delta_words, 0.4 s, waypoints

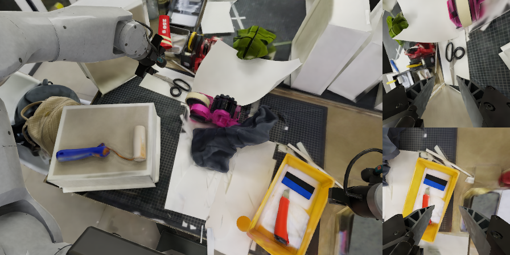R 386 623 93, 4 99 14, 96 0 -27, 49. L -114 630 558, 26 89 39, -49 46 -74, 42. Camera 787, 0 90 44, 100 0 0

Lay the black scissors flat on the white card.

done
